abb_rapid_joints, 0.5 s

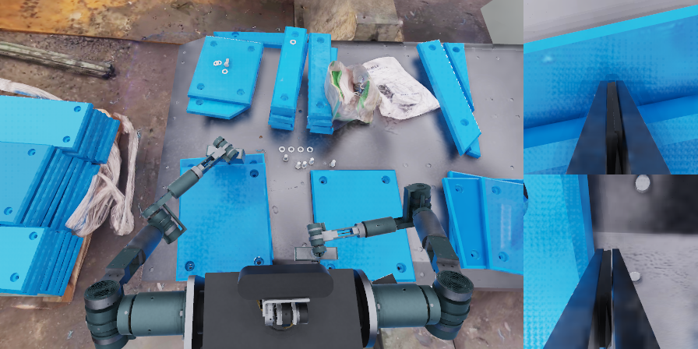R joints -44 76 -6 -109 43 95 -80, 173 -175 88, 4 -9 -99, 4 100 -9, 0. L joints -129 -96 145 -51 -24 73 -37, 603 162 65, 15 -6 -99, -16 -99 3, 0. Camera 27 42 1396, 36 -2 -93, -3 -100 1
T_ROB_R: MoveAbsJ [-43.6,76.5,-6.5,-109.1,42.6,95.1,-79.8], vmax, fine, tool0;
T_ROB_R: g_MoveTo 0.0;
T_ROB_L: MoveAbsJ [-128.9,-95.8,144.6,-50.9,-24.5,72.7,-36.5], vmax, fine, tool0;
T_ROB_L: g_MoveTo 0.0;

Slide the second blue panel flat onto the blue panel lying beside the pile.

T_ROB_L: MoveAbsJ [-128.9,-96.1,144.7,-51.4,-25.9,75.5,-36.2], vmax, fine, tool0;
